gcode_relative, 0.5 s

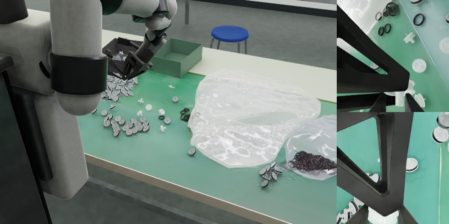R 462 68 138, -39 52 -76, 89 2 -45, 21. L 463 88 140, 18 -82 -55, -63 33 -70, 14. Camera -441 -506 692, 76 34 -55, 41 -91 0

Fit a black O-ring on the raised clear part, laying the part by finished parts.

T1 G91 G1 X0.2 Y0.2 Z0.4 A0.1 B0.0 C0.0 S35.1
T2 G91 G1 X-0.9 Y1.1 Z-0.3 A0.5 B0.2 C-0.5 S0.0
